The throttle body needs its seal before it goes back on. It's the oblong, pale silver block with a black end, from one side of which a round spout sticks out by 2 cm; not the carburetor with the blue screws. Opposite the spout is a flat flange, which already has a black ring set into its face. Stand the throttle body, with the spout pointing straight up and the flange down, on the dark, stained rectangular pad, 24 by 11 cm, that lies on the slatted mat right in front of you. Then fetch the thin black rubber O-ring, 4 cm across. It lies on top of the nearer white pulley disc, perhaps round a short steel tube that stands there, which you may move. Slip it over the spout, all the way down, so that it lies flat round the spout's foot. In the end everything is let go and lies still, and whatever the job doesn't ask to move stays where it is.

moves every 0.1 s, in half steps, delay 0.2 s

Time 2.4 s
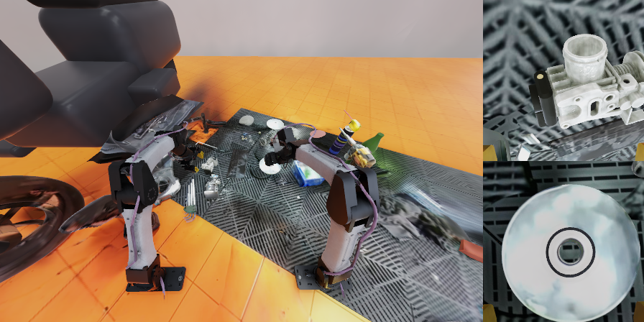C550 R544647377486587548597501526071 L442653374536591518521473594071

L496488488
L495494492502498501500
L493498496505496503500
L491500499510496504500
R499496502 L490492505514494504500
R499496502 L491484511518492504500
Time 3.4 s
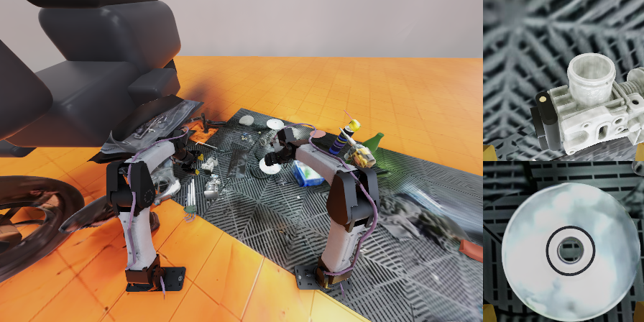C550 R544647376487587548597501526071 L441658375535590526519467592071

L494486513512494503500
L495486511511494502500
L495484511511496502500
L496490507508496503500
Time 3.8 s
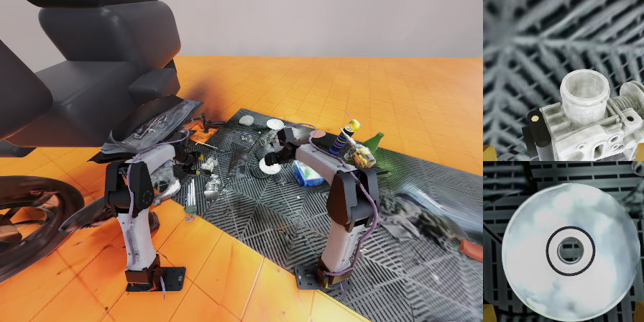C550 R544647377487587548597501526071 L440660377533589531517462591071

L496494507506496501500
L497494508506496501500
L497494505
L498500503502496501491
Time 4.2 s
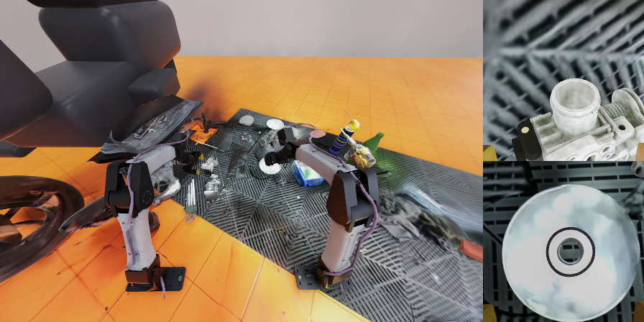C550 R544647377487587548597501526071 L440661379532588534517459590071

L498504503500496500491
L498510503499498502495
L499516502
L499522502
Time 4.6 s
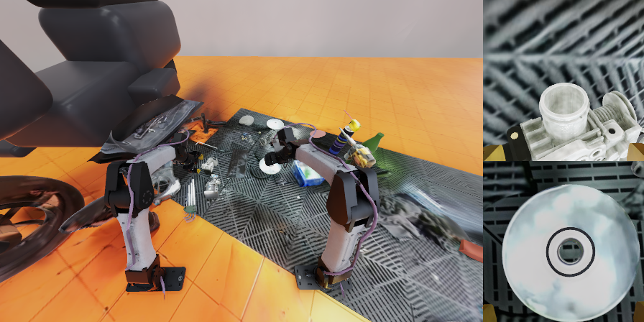C550 R544647377487587548597501526071 L440661380532587537516457589062

L501528503
L499530502494498501500
L501530503494498501494
L502526504496498500494
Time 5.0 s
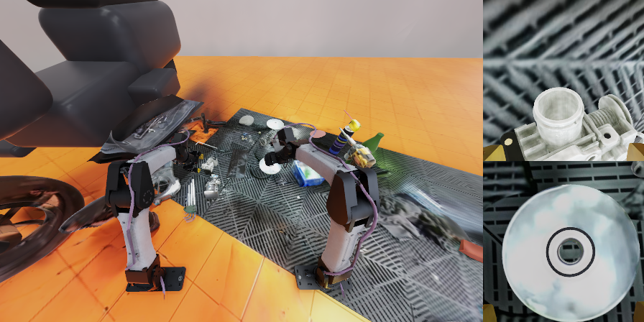C550 R544647377487587548597501526071 L440663381532587537516456589062

L502526504
L503528507
L503528507497498501492
L505528508496498502492
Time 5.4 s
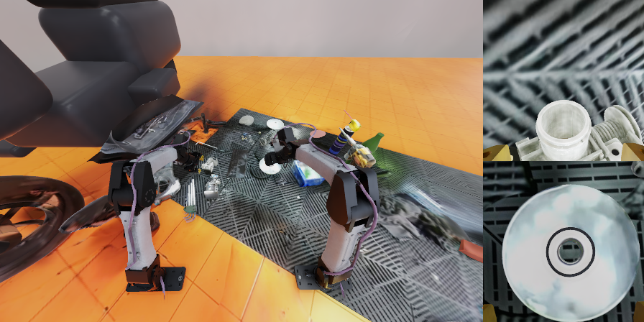C550 R544647377487587548597501526071 L440665382532587537516457589056

L505526508
L506522506
L506514506
L504506505
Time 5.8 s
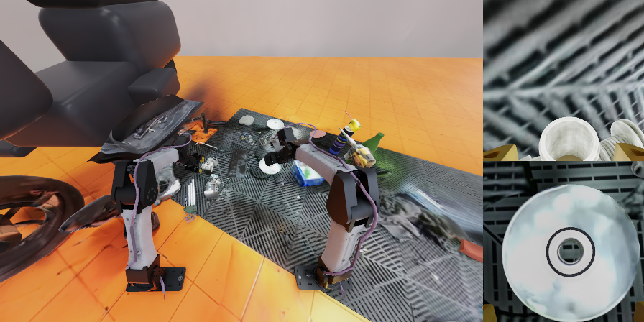C550 R544647377487587548597501526071 L440669382531588536516458589049

L504502505
L504502505
L502502504
L502502504
